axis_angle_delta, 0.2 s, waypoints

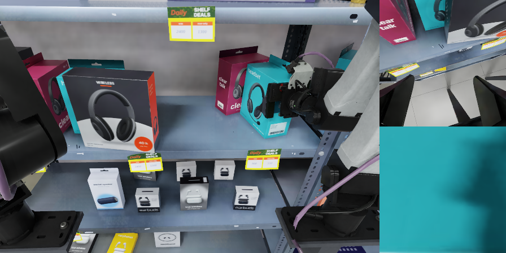R 368 -301 95, 95 24 -21, 24 -97 -1, 87. L 170 341 201, 82 -26 -51, -30 -95 0, 86. Camera -256 -4 424, 84 -3 -55, -3 -100 1

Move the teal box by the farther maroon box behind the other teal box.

right position: 0.3 0.0 0.4; rotation: 0.06 -0.57 -0.82 1.5; gripper: 8.7
left position: 0.0 -0.1 0.0; rotation: 0.63 -0.33 -0.70 0.4; gripper: 8.7
